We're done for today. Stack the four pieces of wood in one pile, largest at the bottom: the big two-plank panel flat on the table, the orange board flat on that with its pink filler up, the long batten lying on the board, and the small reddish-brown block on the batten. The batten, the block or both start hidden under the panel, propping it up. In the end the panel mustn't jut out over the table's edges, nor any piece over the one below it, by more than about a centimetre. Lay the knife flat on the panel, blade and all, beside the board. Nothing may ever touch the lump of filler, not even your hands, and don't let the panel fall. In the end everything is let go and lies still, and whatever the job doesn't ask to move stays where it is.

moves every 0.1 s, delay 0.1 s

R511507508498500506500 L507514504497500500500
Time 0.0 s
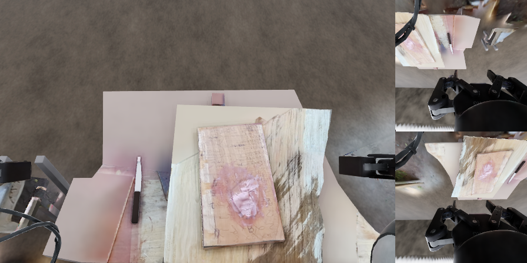C556 R573613310501586550400500502088e555573160 L419614309501586550400501500088e431574158

R523514517496500511500 L513529508494500500500
R536525528494498518490 L522544514492499500490
R538530532494498521490 L524548516492499499490
R535538529494498523488 L525551515491499499487
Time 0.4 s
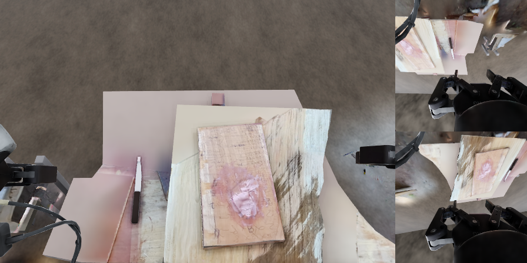C556 R584621316484588545402481503081e562563171 L426628311501591542400501499081e431567165

R529542524494498522500 L525551516490500500494
R520542518494498519493 L524548516490500500490
R518538515495498517500 L524545516491499499494
R513533513496499515495 L519538513493499499493
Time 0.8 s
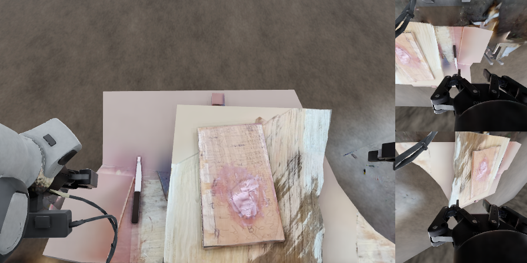C556 R595639325457582537412452505071e577553195 L436650317500596527400501499068e431554185

R513532511496499514500 L518534511494499500500
R511531510496499512500 L516530510494499500494
R511531511497499512500 L516530511494500500500
R509524508497499510500 L515529511495500500493
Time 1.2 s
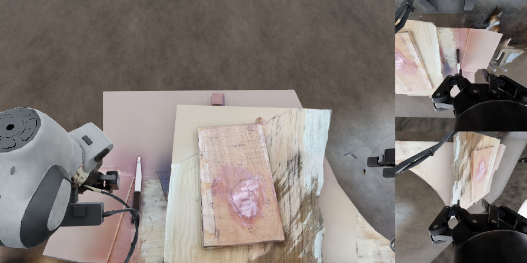C556 R600653328441574532424435508068e578549219 L443665320500599517400500498061e432547203

R508517508499499506500 L509516506
R507519510499499507500 L509515505497500499500
R510528510498499511494e491534580 L511520506496499499500
R513531507497499514494e518538564 L515531509494500500500
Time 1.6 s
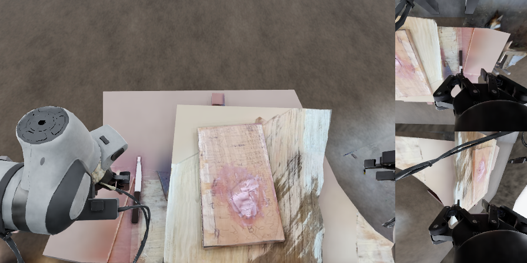C556 R603663331433568529431428509067e563554256 L447673323500599512400500497056e434546217

R513530509497499514494 L516533512494500500493
R509530513496499512500 L515529510494499500493
R508527510497499510500 L513525509495499500493
R509521507498499509500 L511522508496500500500
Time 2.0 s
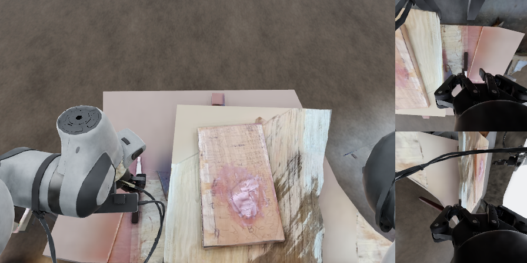C556 R607676334420555525446417513060e571570277 L454687326500600502400500497049e436547234

R505508504499500505500 L505511505
R502502503 L501502503
R499497501 L500497500
R499499500
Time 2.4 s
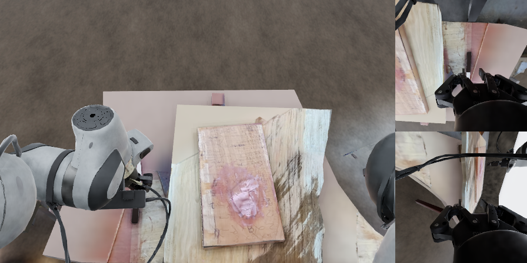C556 R609680335417550524452414513060e577577282 L456691328500600500400500497046e437548241

hold
hold
hold
hold
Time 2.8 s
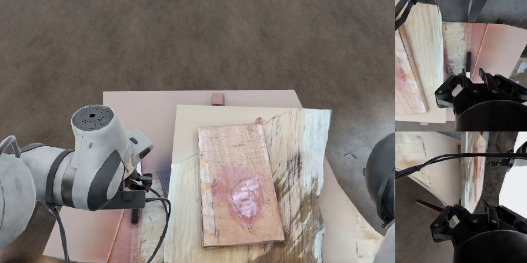C556 R609680335417550525452414514060e577576282 L456691327500600500400500497046e437549242

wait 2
L500512505
L500525511
L500534514
L499532512
L499525506
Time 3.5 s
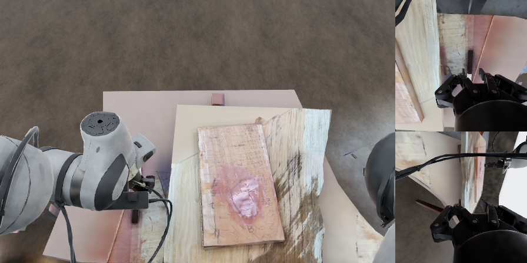C556 R609680335417550525452414514060e577576282 L456701331500600499400500497046e438552252

L499523504
L500523503
L500521503
L500511502501500500460
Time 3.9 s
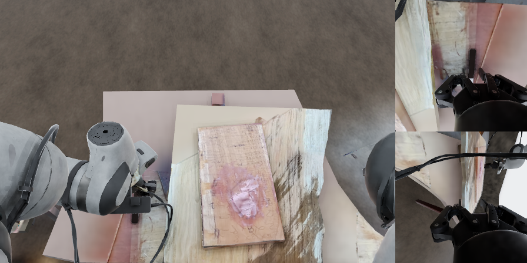C556 R609680335417550525452414514060e577576282 L456710331500600499400500497046e438556260

L499502502501500500460
L499498501500500500460
L499500500500500500467
L499501500500500500477
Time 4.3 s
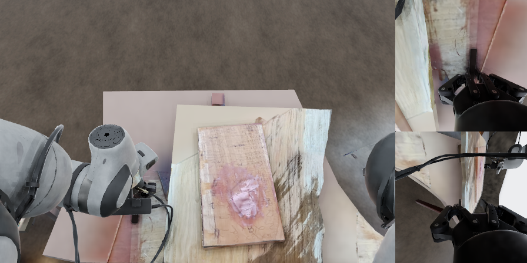C556 R609680335417550525452414514060e577576282 L456712332500600500400500497021e439557262

L500501501500500500482
L500501501500500500483
L500501501500500500483
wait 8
L501485499
L502469498
L513462490
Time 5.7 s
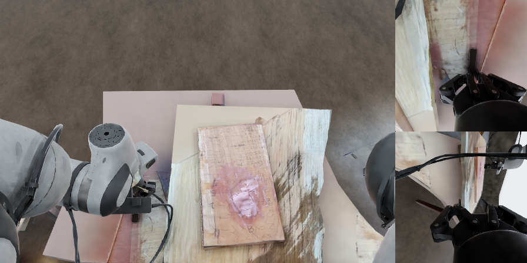C556 R609680335417550525451414514060e577576282 L456709332500600500400500497018e439556260

L522469482499502500490
L538479473500503500490
L545479469
L549475465500502500490
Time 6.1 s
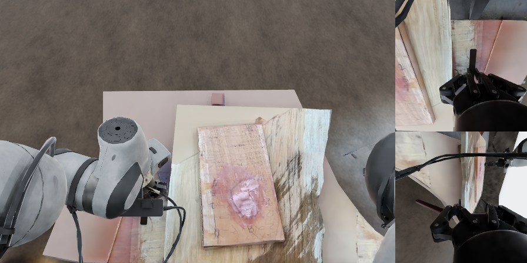C556 R609680335417550525451414514060e577576282 L468697325500600500400500500018e440551247

L547475466499503500490
L540479471499502500490
L535483474500502500490
L523492481
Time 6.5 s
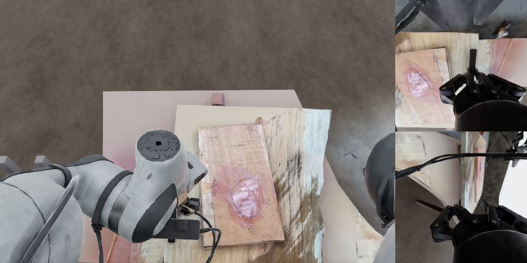C556 R609680335417550525451414514060e577576282 L487688312500600500400500504018e442547235

L515499487
L505512495
L502519498
L499519500
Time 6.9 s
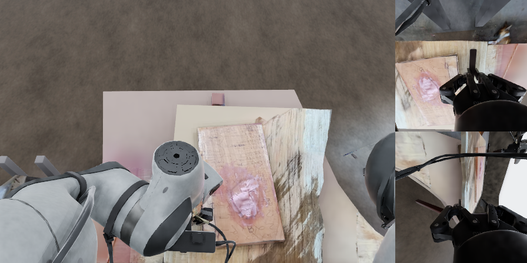C556 R609680335417550525451414514060e577576282 L493690307500600500400500505018e443547233

L499512500
L498503500
hold
L499500500500500500526
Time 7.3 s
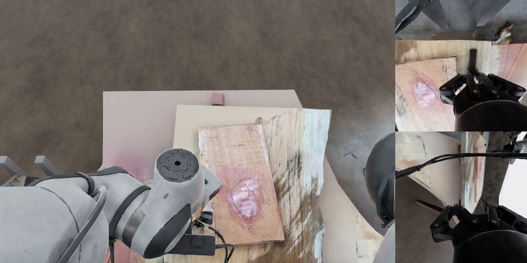C556 R609680335417550525451414514060e577576282 L493695307500600500400500505018e444548238

L499500500500500500526
L499500500500500500526
L499499499500500500517
L499499499500500500508
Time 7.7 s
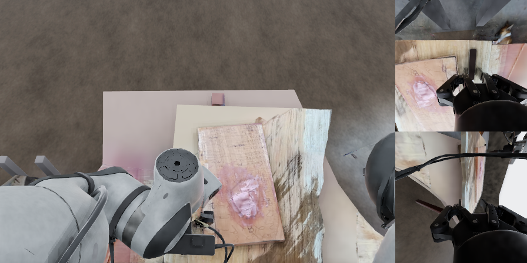C556 R609680335417550525451414514060e577576282 L493695307500600500400500505040e444549238

hold
hold
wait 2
R488506499 L500484500
R477512498 L500469500
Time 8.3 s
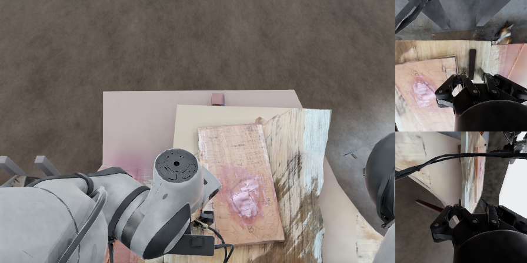C556 R609680335417550524452413514060e576576282 L493694307501600500400501505045e444548237

R475514498 L498467503500501498500
R483510499 L496478506499501495500
R494503500 L492494514499500489500
R497502500 L490497520499500486500
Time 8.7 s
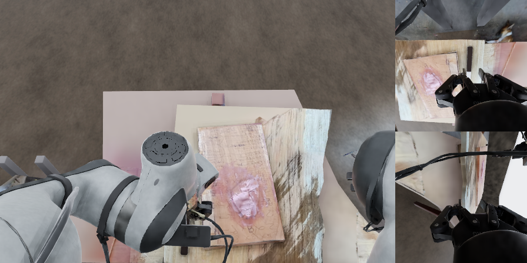C556 R601685334417550524452414514060e572575282 L492683309506600500400506505045e441546229

R498501501 L489499523500500484500
L491501522499500484500
L491503526500500483506
L490503527499500482506
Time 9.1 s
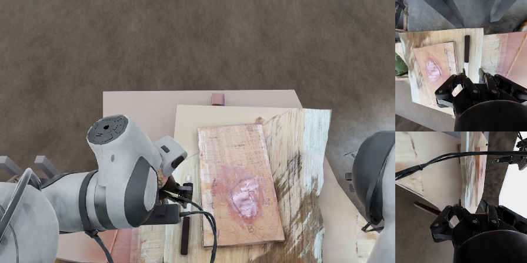C556 R600685334417550524452414514060e572575282 L487683319528596499404528505045e439547233

L488503529499500480506
L488503530499501479500
L486504533500501478500
L486504535500500477500
